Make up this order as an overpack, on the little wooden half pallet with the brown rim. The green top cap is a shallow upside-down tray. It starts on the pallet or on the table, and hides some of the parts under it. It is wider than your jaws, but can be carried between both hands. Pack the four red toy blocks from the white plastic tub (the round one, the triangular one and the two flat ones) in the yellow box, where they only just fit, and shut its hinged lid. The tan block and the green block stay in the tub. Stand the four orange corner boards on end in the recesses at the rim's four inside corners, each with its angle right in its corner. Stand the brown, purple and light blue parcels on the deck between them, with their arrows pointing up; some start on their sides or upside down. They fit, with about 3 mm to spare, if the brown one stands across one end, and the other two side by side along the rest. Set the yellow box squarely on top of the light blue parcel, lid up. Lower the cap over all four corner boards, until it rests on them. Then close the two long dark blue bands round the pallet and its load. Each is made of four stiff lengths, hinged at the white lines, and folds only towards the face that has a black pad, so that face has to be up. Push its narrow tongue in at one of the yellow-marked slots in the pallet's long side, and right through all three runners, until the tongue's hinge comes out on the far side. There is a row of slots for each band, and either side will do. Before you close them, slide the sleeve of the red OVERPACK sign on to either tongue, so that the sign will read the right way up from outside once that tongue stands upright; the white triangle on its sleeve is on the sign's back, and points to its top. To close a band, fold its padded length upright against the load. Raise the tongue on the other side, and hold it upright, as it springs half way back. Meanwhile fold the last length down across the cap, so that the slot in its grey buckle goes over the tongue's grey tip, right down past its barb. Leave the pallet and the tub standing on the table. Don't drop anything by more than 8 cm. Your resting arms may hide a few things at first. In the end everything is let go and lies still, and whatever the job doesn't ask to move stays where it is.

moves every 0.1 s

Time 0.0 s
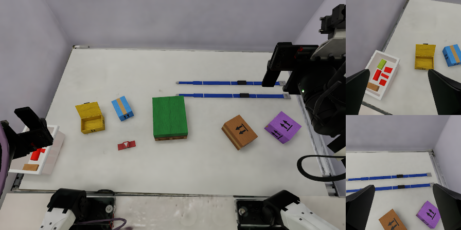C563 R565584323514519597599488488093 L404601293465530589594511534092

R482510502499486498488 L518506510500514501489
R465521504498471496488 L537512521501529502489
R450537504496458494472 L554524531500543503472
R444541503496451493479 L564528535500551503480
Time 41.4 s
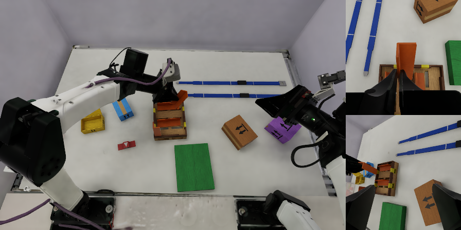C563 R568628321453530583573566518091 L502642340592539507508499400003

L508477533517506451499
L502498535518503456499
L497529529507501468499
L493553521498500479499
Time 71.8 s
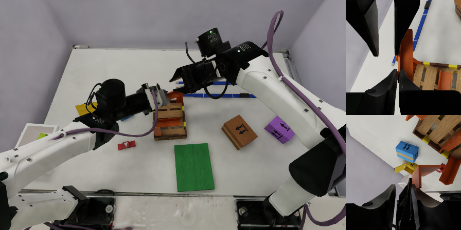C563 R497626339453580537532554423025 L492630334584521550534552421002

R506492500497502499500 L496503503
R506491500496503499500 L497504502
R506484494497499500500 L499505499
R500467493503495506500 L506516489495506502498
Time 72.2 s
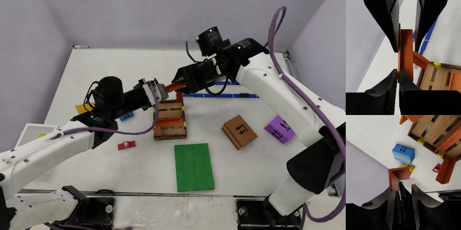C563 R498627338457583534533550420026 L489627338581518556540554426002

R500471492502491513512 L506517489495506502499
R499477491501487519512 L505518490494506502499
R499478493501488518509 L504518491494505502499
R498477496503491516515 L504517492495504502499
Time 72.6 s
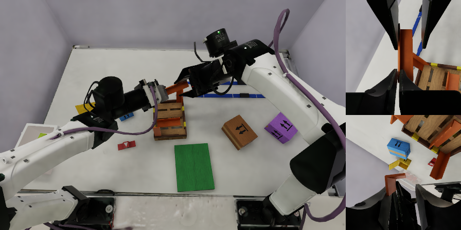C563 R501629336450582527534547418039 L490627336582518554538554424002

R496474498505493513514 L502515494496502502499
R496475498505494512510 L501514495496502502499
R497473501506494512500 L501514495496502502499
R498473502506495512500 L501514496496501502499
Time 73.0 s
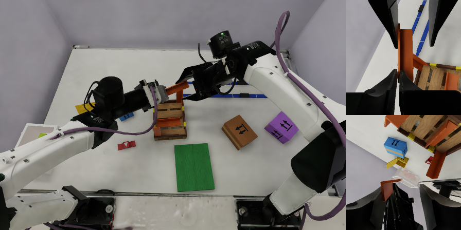C563 R503630336447582523534545417051 L491627336583518553537553424003

R499475503506495511500 L500514496497501502499
R497474502506495511500 L500513497497501502499
R493472501507495510500 L500510497497500502499
R491472501507495510500 L501504498
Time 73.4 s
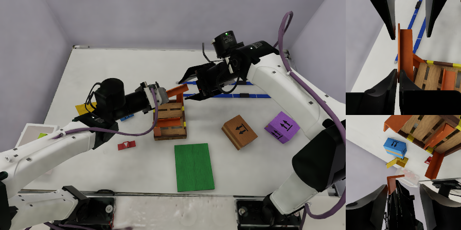C563 R505631336446582522534544417051 L490630336583521552536552422003

R490472500507496510500 L501501499
R490472501507496510500
R490472501507496510500
R491473502508496509500 L500497501
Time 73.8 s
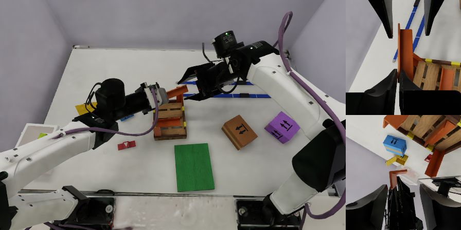C563 R504630336444580521534545418051 L490631335582522552536551422003

R493475503508497508500 L500497501
R495480503507498506500 L500497501
R497487503504499504500 L500496501
R499496503 L500497502
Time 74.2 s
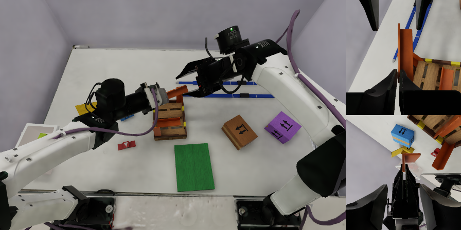C563 R503623336438575525533553422051 L490631335582523552536551422003

R500502502 L500497502
R500503502 L500496501
R500503502 L500497501
R500503502 L500497501
R500503502 L501497501
R500503502 L501497501
R500503501 L501497501
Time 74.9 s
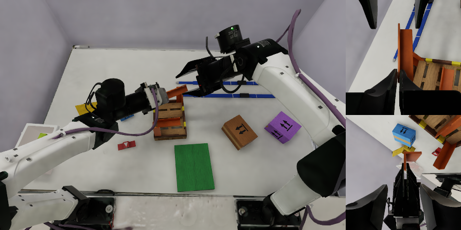C563 R503623336438574525532554422051 L490631335582523552536551422003

R500504501 L501497501
R501505501 L501497501
R500504500 L501497501
R501503500 L501497501
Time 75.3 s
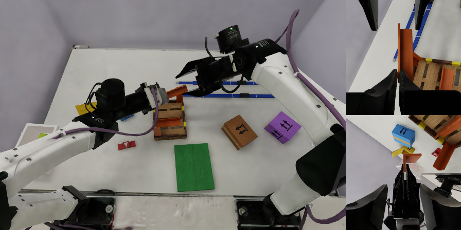C563 R503624336438574525532553422051 L490631335582523552536551422003

L500497501
L500497501
L501497501
R492507502501501499500 L500497501
R486512503502502499500 L500498500
R481516505503502499500 L500499500
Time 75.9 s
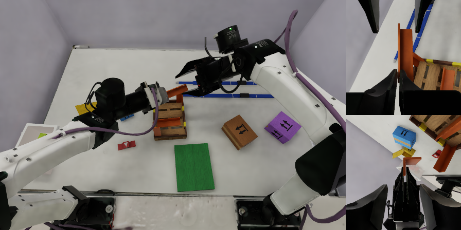C563 R502624337439575526532554422051 L490631336582522553536551422003

R482515504
R485518503
R489518503499501499500
R491518502
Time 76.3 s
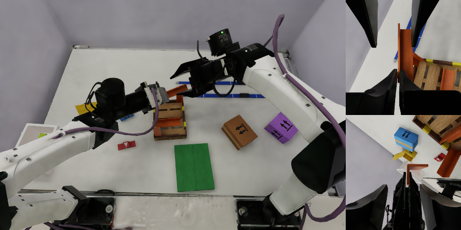C563 R498627338439574527533555423051 L490631336582522553536551422003

R490518500
R491514499
R493514499
R494515500
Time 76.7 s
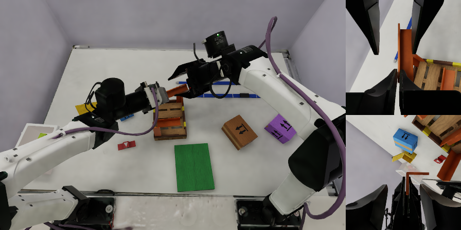C563 R496629339439574527534555424051 L490631336582522553536551422003

R495518501
R495516500
R496513499
R496510498
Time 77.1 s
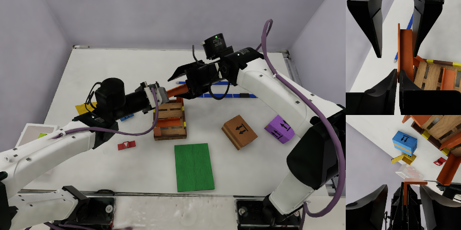C563 R496631340439575527534555424051 L490631336582522553536551422003

R497508497
R497508497
R497509497
R497507497
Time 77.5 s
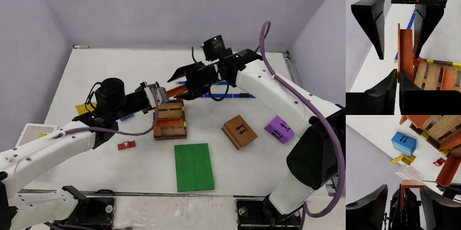C563 R496633339440575527533554423051 L490631336582522553536551422003

R498504498
R499501500
hold
hold
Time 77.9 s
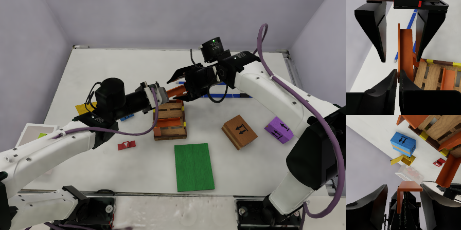C563 R495634339440575527533554422051 L490631336582522553536551422003

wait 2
R506496498498499499500
R510493496
R512491495
R514484496
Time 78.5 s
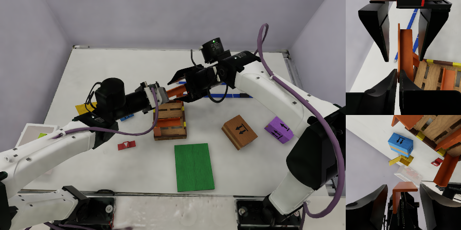C563 R496635338441577525533551421051 L490631336582522553536551422003

R515476497501499501500
R512473497502499502500
R508472496504498503500
R504473495504497503500
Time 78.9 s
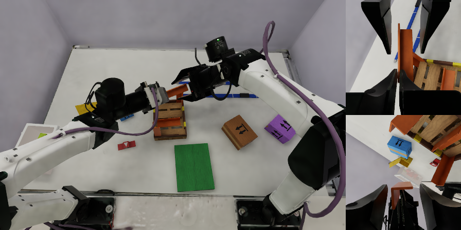C563 R499634338442578525532550420051 L490631336582522553536551422003

R503474495504497503500
R503477496503497503500
R502478496503497503500
R502478497504497503500
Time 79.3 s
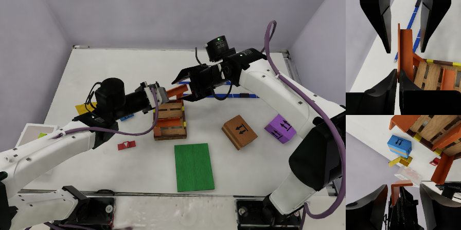C563 R499633338442578525533550420051 L490631336582522553536551422003

R502477497504497503500
R502479497504498503500
R501485498503498502500
R501494498
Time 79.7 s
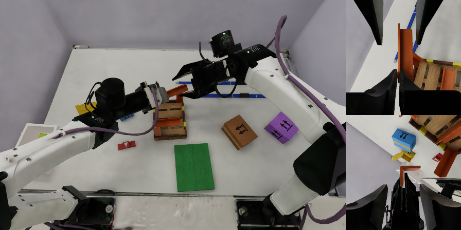C563 R500627337439575527533554423051 L490631336582522553536551422003

R500502499
R500506500
R500506501
R500506501
R500506501
R500505501
R500505501
R500505501
R500505501
R500505501
R500505501
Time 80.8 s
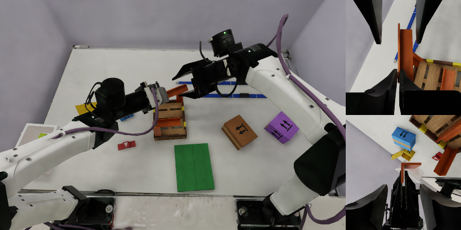C563 R500627337439575526533554423051 L490631336582522553536552422003

R500505501
R500503501
hold
hold
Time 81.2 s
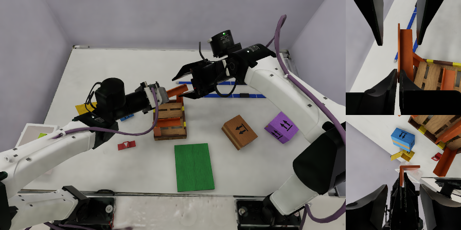C563 R500628337439575526533554423051 L490631336582522553536552422003

hold
R495504502
R492507503
R489509505
R488509505
R488506504
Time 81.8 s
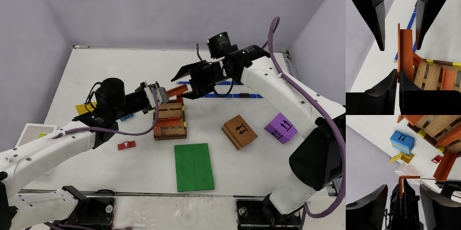C563 R499631339440576525534553422051 L490631336582522553536552422003

R487504503
R488503503
R490502503
R493502503501501499500
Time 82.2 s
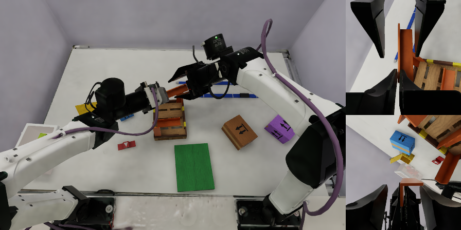C563 R496632339439576525534553422051 L490631336582522553536552422003

R495502501
R496500501
R496498500
R496498500
R496498500
R496498500
R496498500
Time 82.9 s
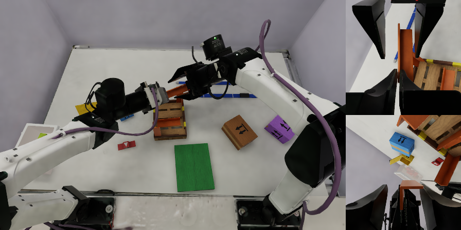C563 R496633339440576525534553422051 L490631336582522553536551422003

R496498500
R497498500
R499498501
R500498501
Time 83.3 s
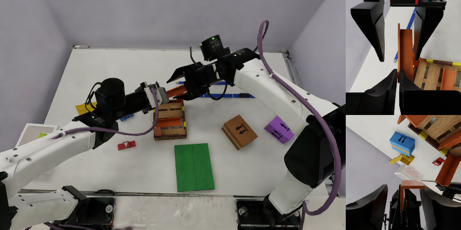C563 R495633339440576525534553422051 L490631336582522553536551422003

R500498501
hold
hold
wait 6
R500499500499500500460
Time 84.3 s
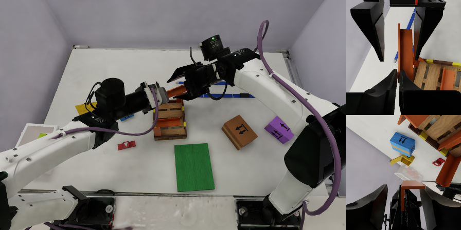C563 R495633339440576526534553422046 L490631336582522553536551422003

R500498500499500500460
R500498500499500500460
R500500499499500500486
R500502499499500500493
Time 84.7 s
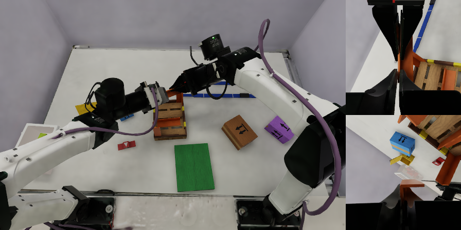C563 R495633339441576525534552422003 L490630336582522553536552423002

hold
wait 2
L500501499500501500519
L500501499500501500519
L500501499500501500517
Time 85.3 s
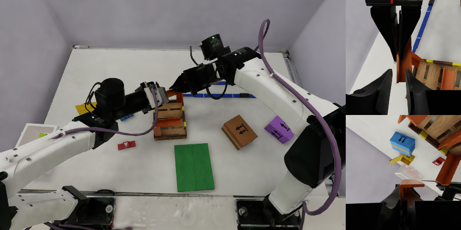C563 R495633339441576525534552422003 L490631336583522552536552422019

hold
hold
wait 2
L496503499499500501500
L493507497497501502500
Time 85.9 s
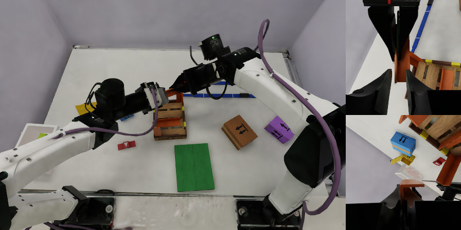C563 R495633339440576526534553422003 L490631335583522551535551422020

L488505492497501502500
L483503490497501502500
L481501489497500501500
L485502491
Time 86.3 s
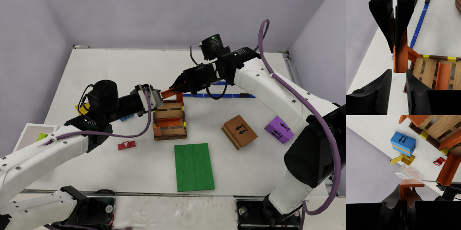C563 R495633339440576526534553422003 L486630332583522551534551421020

L488502494498500501500
L490503496499499501500
L491501497
L491499498500498501500
